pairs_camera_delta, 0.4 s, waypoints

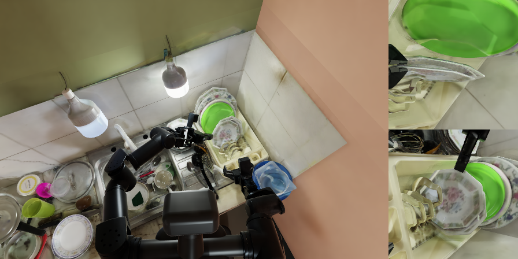R 207 174 1076, -15 -43 89, 98 -19 7, 107. L 90 41 1194, 79 1 61, 58 30 -76, 4. Camera 1194, -2 -47 -88

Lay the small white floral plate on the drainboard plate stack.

L: position x=-34 y=-80 z=-74 rotation rx=-2.0 ry=+1.0 rz=-7.1 grip=-4
